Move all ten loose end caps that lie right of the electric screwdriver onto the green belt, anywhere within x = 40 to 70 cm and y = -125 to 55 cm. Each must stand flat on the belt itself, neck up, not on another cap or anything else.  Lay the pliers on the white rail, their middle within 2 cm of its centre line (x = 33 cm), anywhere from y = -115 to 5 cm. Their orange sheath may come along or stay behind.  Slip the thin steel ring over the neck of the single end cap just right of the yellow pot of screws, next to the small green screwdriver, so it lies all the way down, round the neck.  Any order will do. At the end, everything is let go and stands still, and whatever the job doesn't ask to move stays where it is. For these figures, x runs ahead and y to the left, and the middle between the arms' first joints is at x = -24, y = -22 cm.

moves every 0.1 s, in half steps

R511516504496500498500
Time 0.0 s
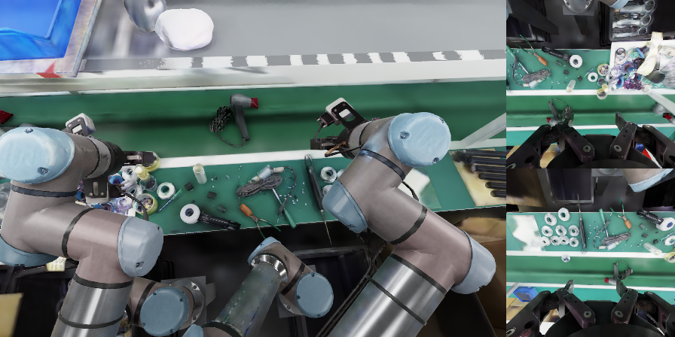C565 R560635332499586551400504492088 L424643320493590544400497490087

R520534509493500498500
R542572518483502495500
R561604525477502493500
R580634533470502491500
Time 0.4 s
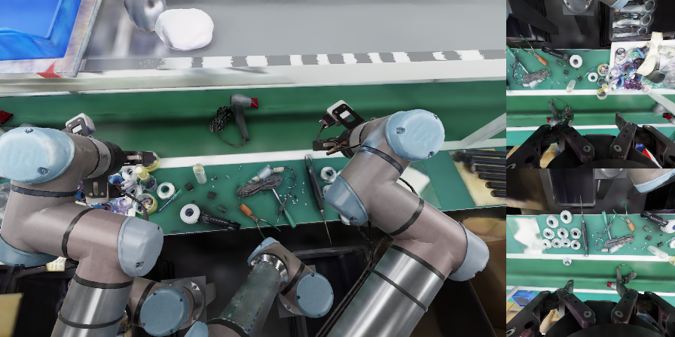C565 R564642334501589546400505493088 L424643320493590544400497490087

R591654537466502489500
R599668541463502489467
R602674541461502490467
R603676543460502488467
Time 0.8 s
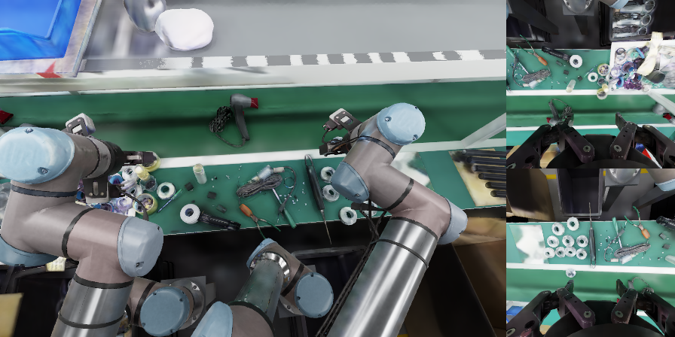C565 R576661339506595532401508493079 L424643320493590544400497490087

R603678543460502488490
R603678543460502488484
R603678543460502488500
R603678543460502488500
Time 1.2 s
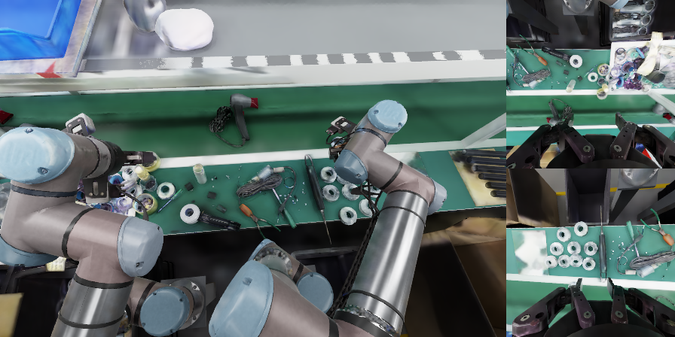C565 R587680344510598518401511492055 L424643320493590544400497490087

R605678542460502488500
R605678542460502488500
R606676543462502487500
R599666541463502489500
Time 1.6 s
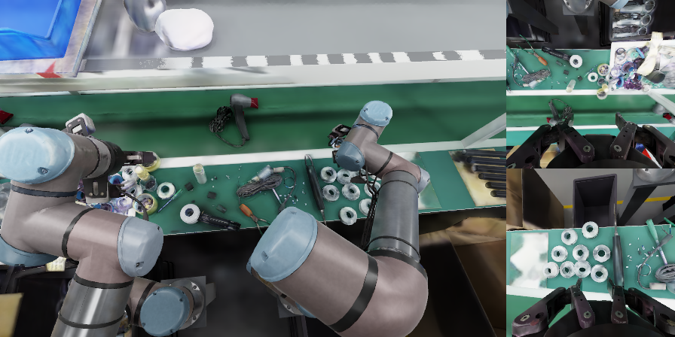C565 R601704349515599499402515491055 L424643320493590544400497490087

R591654537466502489500
R575626533473502491500
R560602527477502493500
R539568517485502494500
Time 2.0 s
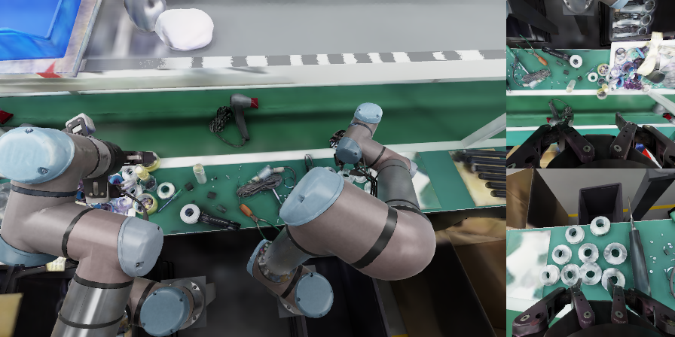C565 R610719353518597487402517490055 L424643320493590544400497490087

R524542511490500497500
R513522507
R507510505
R502504503
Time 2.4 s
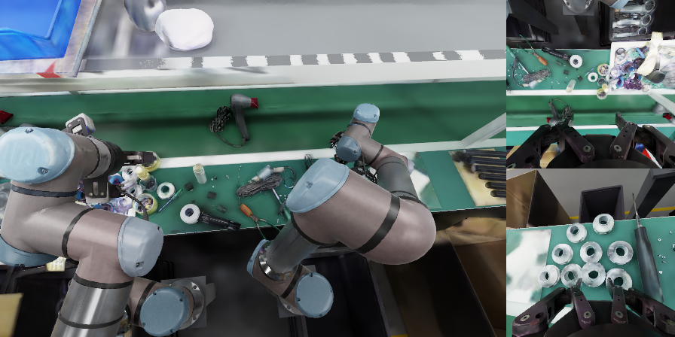C565 R613724354519597483402518489055 L424643320493590544400497490087

hold
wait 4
R502514496
R505526493502500499500
R508542491503500498500
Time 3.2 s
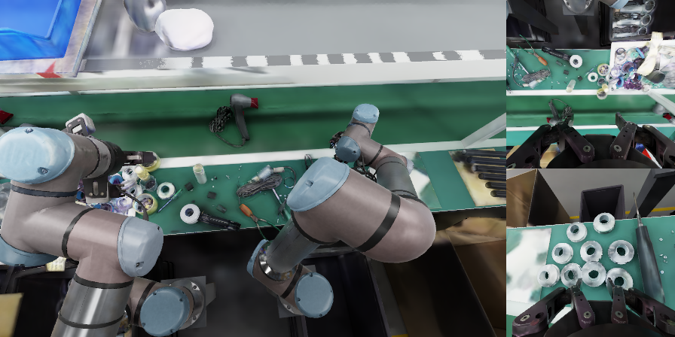C565 R613725354520597484402518489055 L424643320493590544400497490087

R510552487
R510554487
R510552487
R508544488
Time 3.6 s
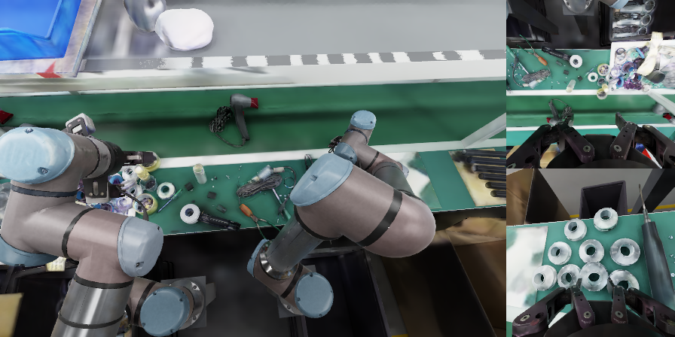C565 R614731353521597485402519489055 L424643320493590544400497490087

R508536491
R505526493
R503518495
R502510496502500499460
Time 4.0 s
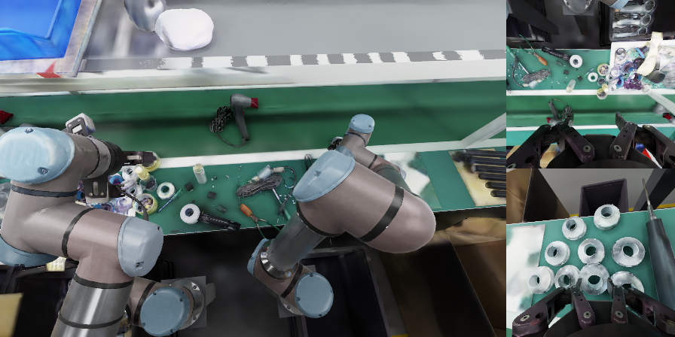C565 R615734352521597485402519489055 L424643320493590544400497490087

R502506496502500499460
R502504496502500499460
R500502497500500500460
R500500497500500500463
